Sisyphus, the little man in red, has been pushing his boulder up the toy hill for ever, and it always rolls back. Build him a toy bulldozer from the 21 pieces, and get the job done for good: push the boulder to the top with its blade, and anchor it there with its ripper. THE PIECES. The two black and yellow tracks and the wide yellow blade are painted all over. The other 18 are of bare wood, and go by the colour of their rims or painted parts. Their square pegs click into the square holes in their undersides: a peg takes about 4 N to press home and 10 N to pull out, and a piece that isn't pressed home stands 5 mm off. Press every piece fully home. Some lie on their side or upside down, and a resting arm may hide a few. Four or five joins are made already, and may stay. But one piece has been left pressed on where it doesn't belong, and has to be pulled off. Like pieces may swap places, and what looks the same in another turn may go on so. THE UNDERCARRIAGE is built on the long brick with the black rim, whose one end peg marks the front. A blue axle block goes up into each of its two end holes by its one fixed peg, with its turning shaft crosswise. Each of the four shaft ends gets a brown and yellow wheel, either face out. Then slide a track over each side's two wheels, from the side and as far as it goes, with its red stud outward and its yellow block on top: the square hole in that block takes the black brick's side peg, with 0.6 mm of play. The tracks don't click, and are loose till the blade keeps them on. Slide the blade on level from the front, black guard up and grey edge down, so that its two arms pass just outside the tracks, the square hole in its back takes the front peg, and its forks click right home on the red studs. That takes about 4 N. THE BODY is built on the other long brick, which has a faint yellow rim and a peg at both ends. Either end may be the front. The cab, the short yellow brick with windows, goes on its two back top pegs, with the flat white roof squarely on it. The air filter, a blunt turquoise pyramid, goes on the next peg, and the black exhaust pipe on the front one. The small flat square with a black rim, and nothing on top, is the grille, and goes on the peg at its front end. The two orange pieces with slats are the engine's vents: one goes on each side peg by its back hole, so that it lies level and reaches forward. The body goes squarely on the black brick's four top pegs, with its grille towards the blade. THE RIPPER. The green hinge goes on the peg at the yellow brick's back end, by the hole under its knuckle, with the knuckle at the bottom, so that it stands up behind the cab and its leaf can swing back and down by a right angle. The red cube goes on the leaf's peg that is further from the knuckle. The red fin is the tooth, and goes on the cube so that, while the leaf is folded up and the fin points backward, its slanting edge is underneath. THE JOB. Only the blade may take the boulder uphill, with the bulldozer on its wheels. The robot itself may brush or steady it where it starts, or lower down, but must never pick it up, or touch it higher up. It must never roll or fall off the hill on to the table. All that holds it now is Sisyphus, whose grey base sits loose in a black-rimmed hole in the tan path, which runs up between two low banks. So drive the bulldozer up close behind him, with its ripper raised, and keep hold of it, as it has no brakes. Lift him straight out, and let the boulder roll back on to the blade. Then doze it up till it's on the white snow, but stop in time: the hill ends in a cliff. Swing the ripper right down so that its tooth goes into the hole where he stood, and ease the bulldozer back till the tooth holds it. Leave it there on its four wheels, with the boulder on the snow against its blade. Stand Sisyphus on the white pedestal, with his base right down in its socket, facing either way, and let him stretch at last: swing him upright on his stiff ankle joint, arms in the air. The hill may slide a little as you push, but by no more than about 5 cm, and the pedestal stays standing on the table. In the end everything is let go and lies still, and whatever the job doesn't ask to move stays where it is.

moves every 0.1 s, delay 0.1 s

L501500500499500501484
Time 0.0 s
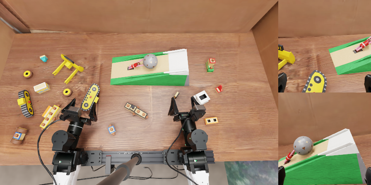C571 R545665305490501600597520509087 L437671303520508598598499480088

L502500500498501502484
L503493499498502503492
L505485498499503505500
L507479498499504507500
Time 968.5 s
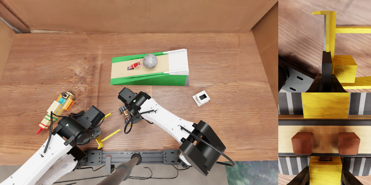C571 R498698289498600501589501546031 L444688268495600505584501554008

R495499509
R495499509
R496500508
R497500507
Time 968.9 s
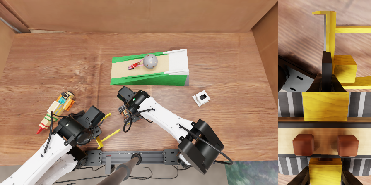C571 R497698290498600501589501546031 L444688268495600505584501554008

R498500505
R499500504
R499501504
R499500504
R499500504
R499500504
R499501504
R499501504
R499500504
R499500504
R499500504
R499500504
R499500504
R499500504
R499500504
R499501503
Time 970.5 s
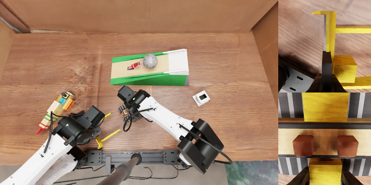C571 R497698291498600501589502545031 L444688268495600505584501554008

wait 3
R499500501
R498500503501500499490
R497500504
R498500504
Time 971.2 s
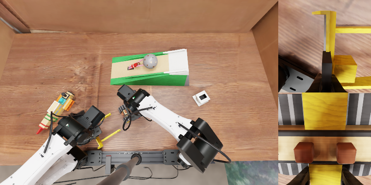C571 R496698293497600502589501545031 L444688268495600505584501554008

R499500503
R499500502
R500500501
R501500499
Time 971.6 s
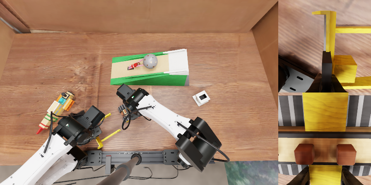C571 R496698293498600502589501545032 L444688268495600505584501554008

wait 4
R501500500501500499514
R501500500500500499511
R498492503502500501509
R493485504503500503500
R493479504503500504500
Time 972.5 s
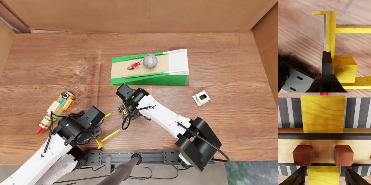C571 R495697294498600504589500545042 L444688268495600505584501554008

R495475502502500504500
R497472500501500503500
R498469499501500504500
R499468499501504504500
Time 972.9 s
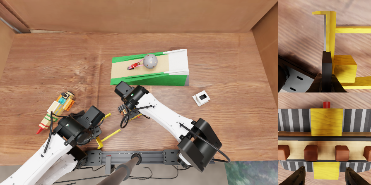C571 R494692296497600505589501545042 L444688268495600505584501554008

R500467499500507505500
R501475501498512505500
R501483502497517505500
R502490501495521505500
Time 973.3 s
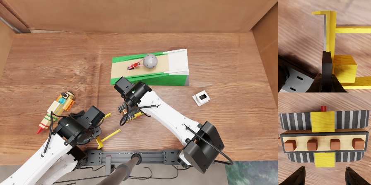C571 R495685297496600506592501539042 L444688268495600505584501554008

R501493500494523505500
R501494500493524505500
R501494500492525505500
R501495500492526505500
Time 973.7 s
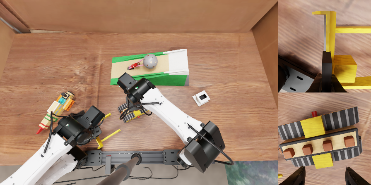C571 R496683299494600505598505519042 L444688268495600505584501554008

R501496501491526505500
R501496500491526504529
R500496500491526504529
R500495500491526505514
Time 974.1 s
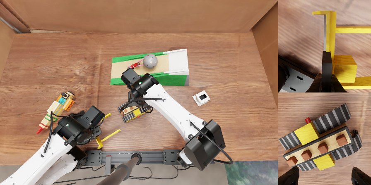C571 R497682301491600502599509495063 L444688268495600505584501554008

R501495501491526505500
R501495501491526504500
R501496500491526504500
R501496500491526504500
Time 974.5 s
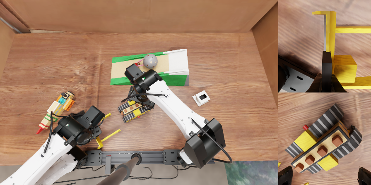C571 R498681304488599500595512470070 L444688268495600505584501554008

R501495501490527504500
R501495501490527504500
R501495501490526504500
R501495500490526504500
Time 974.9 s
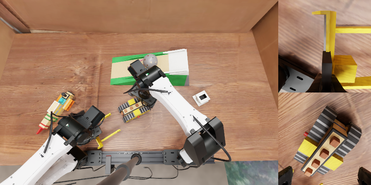C571 R500679306485599498584512447070 L444688268495600505584501554008

R501495501490526504500
R501495501490526504500
R501495501490526504500
R501495500490524504500
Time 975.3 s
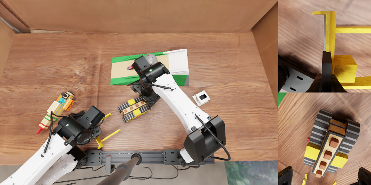C571 R501678308481598496568510427070 L444688268495600505584501554008

R500496499490522504500
R499503497491518503500
R497508494492513502500
R497512492492510501500
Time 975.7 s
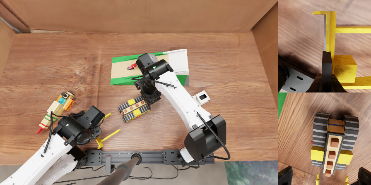C571 R502677309478597495552507415070 L444688268495600505584501554008

R498512491492507501500
R500514488492505500500
R500515487493503500500
R500516487493503500500
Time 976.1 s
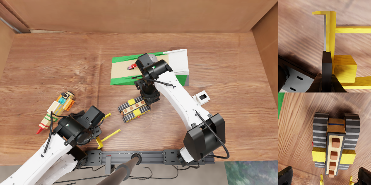C571 R502679310477597494547506412070 L444688268495600505584501554008

R500516487493502500500
R500513486493502500500
R500512486493502500500
R500510487494501500500
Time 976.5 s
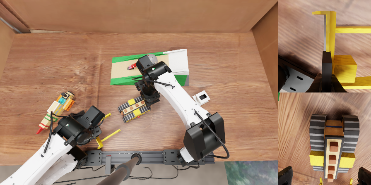C571 R502681309478597493546504412070 L444688268495600505584501554008

R499508488494501501500
R499508488494501501500
R499507488494501501500
R499507489494501500500
